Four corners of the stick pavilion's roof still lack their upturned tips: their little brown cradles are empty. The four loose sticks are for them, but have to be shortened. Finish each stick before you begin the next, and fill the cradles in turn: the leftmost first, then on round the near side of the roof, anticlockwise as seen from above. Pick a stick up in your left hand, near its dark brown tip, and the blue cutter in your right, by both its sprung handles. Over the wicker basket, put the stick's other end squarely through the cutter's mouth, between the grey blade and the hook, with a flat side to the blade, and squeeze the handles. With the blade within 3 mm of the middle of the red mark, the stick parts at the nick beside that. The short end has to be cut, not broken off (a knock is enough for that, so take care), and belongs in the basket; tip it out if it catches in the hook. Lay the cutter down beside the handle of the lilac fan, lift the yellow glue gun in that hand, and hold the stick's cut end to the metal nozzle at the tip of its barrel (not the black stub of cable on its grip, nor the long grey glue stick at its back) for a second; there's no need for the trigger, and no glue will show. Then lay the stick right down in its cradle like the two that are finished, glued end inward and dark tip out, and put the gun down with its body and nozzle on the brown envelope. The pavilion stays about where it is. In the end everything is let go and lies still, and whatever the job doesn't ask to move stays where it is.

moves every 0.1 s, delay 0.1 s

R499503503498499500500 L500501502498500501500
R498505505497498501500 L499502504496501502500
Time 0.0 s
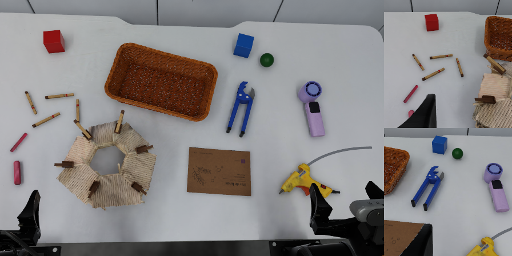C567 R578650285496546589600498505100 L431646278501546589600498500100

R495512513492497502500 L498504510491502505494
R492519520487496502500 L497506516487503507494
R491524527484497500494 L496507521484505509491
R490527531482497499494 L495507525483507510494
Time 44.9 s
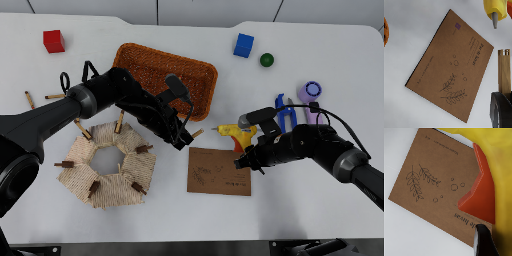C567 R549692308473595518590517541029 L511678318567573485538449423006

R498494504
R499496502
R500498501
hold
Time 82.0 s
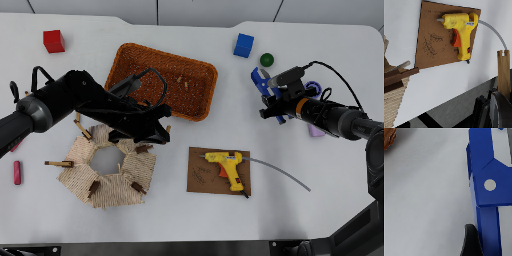C567 R571702357473573563590496543044 L497668314568573492574433511006

R540521477488525501500 L495499468518521499494
R533525479489521500500 L495499470517520498494
R526527482491517500500 L496499474515518498494
R519528483492512500500 L497499479513514498494
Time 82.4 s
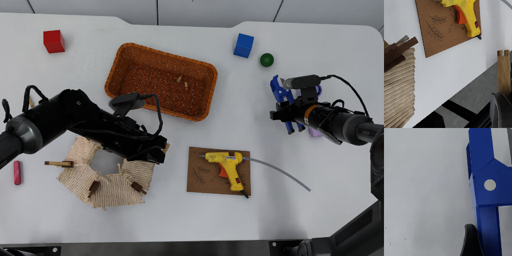C567 R582707353488578561598500520044 L495669303566575490573434482006

R512528485493508500500 L499498483510511498494
R508526487494505500500 L500497487509509498494
R504523489495503499500 L501497489507508498494
R503520491496502500500 L502497491506507498494
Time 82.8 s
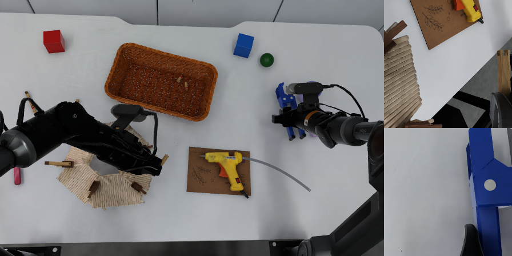C567 R586715350493581558599500511044 L494669297564576489569436465006

R501517492 L502497492506506498494
R500513492 L502496494505504498494
R500512493 L503496494505505498494
R500513493 L504497494505506498494
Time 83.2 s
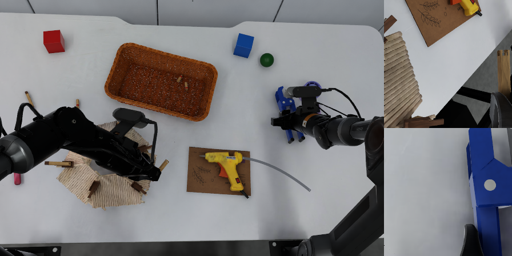C567 R586718350494582558599500510044 L494669295564576489566438458006

R499512493 L504497495504505498494
R499509493 L504497498503503499494
R499507493 L505496500
R499507493 L505496501
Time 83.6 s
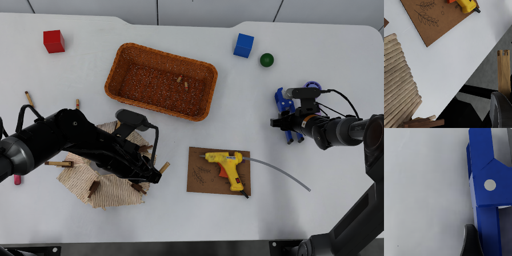C567 R586719350494582558599500510044 L494669294564576488564439454006

R499507493 L504496501
R499506493 L504496502
R499505493 L504496502
R500503496 L504496502
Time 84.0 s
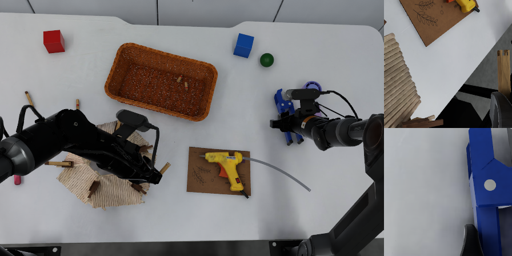C567 R586720349494582557599501510044 L494669293564576488564439453006

R500502498 L503497501
L502498501
hold
hold
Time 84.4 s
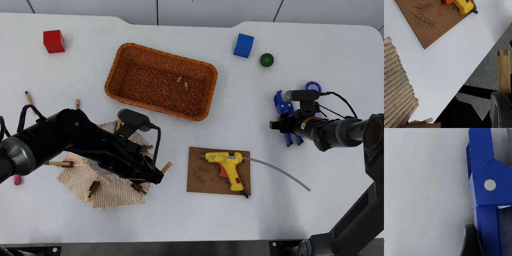C567 R586721349494583556599501510044 L495669294564576489563439452006

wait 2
R500501499500500500520
R500500499500500500520
R500500500500500500509
hold
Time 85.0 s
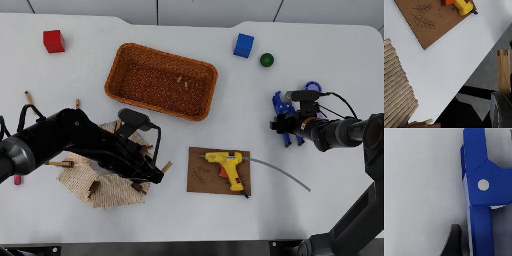C567 R586721348494583556600501510063 L495669294564576489563439452006

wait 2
R500493499
R500487498500500499500
R497475494499500496500
R494466489497500494500
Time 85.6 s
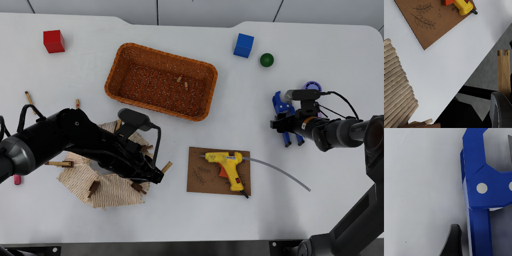C567 R586718348494582557600501509063 L495669294564576489563439452006

R481464481492499492500
R470466475488499491500
R464477471485498492494
R464486471485498494494
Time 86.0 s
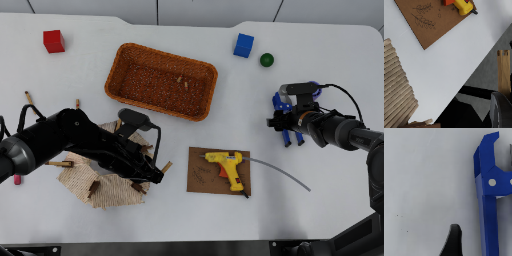C567 R578706341501587549599492513061 L495669294564576489563439452006

R465489473486499495500
R475490483491500497500
R475490483491500498500
R472489481490499499500
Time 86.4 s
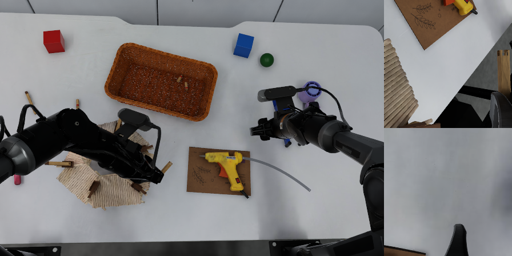C567 R569704333504593537598489517058 L495669294564576489563439452006

R466489476487498499500
R474490481490498499500
R474490479490497500494
R472489477489496501494
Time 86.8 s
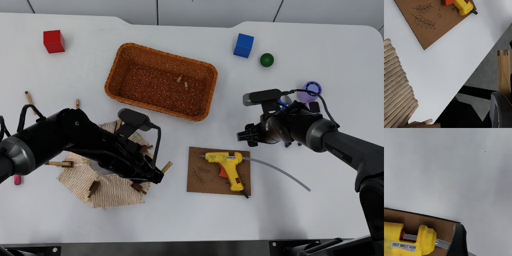C567 R560701326504597526598491519055 L495669294564576489563439452006

R469488475487496501500
R475489478489497501500
R479490480491497501500
R482492482492497501500
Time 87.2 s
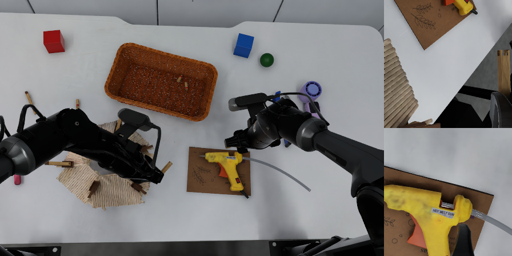C567 R551699318502599513597495523053 L495669294564576489563439452006

R483491485493497501500
R485491487493497501500
R487492488494497500500
R490494490495497500500
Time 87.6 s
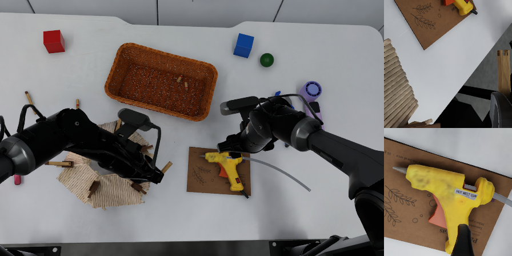C567 R547697314500600507596498526053 L495669294564576489563439452006

R493496493497498500500
R494496494497498500500
R493495493496498500500
R493495492496498500500
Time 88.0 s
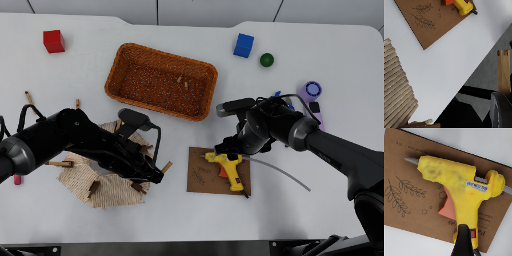C567 R545696312500600505596499527053 L495669294564576489563439452006

R492496491495498500500
R495497493496498500500
R496497495497499499500
R498498496
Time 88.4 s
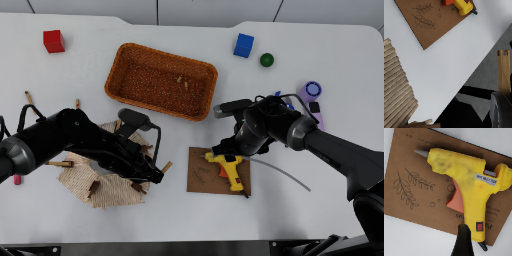C567 R543696310499600502596501528053 L495669294564576489563439452006

R498498497
R499498498
R499498498
R500499498
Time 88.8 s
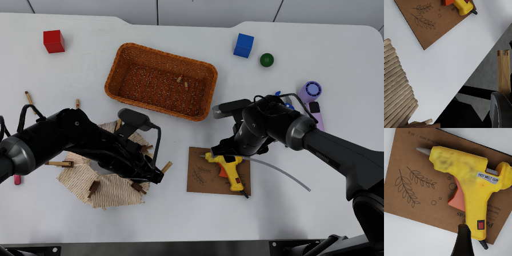C567 R543695310499600501596500529053 L495669294564576489563439452006

hold
hold
hold
hold
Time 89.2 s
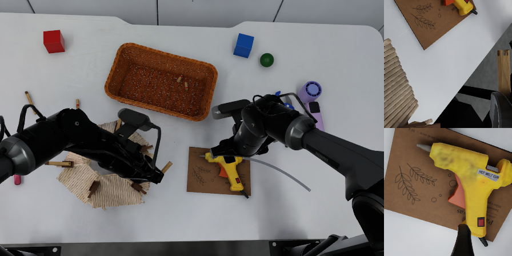C567 R543695309500600500596500529053 L495669294564576489563439452006

hold
R501506495
R502512490
R503522481
R504530476
R504530478
R503530483
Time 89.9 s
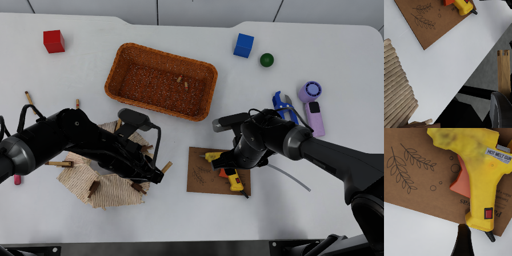C567 R545703301501600498596500528053 L495669294564576489563439452006

R503528488503499501500
R503526490503499501500
R502518494
R501516498
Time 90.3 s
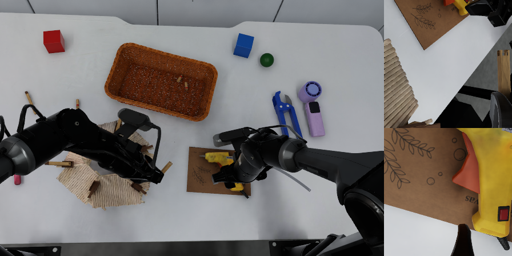C567 R546710298500600499596500528053 L495669294564576489563439452006

R500515501
R500514502
R501513502
R501511501
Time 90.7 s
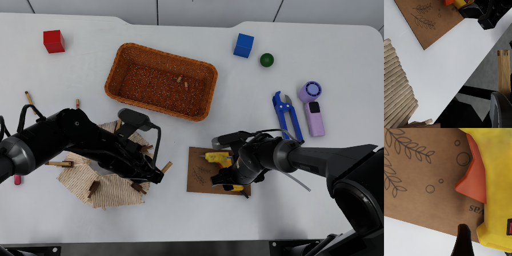C567 R545715298500600500596500528053 L495669294564576489563439452006

R502509500
R502508501
R502509501
R502509501
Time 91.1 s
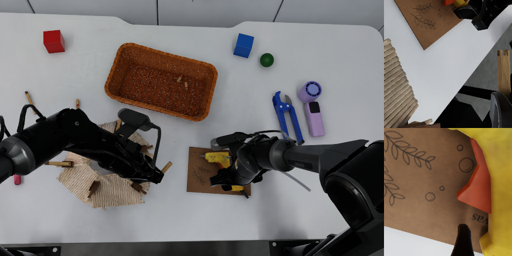C567 R545717298500600500596500529053 L495669294564576489563439452006

R502506501
R502503501
R503502500
R503502500
